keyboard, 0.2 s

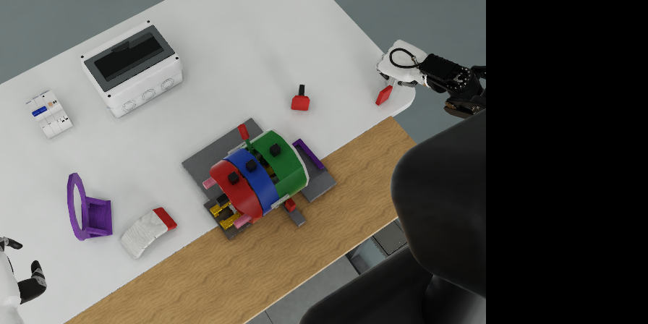R 353 1125 734, -8 98 -17, -88 1 47, 22, tips -110 116 151, -124 164 166, -106 114 121, -122 112 104, -143 110 95. L -344 883 246, 31 61 73, -66 -41 63, 29, tips 48 112 187, 51 177 197, 52 125 145, 71 130 131, 93 133 126. Camera 1173, 0 91 42, 100 0 0

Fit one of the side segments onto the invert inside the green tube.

R> z2 L> z3
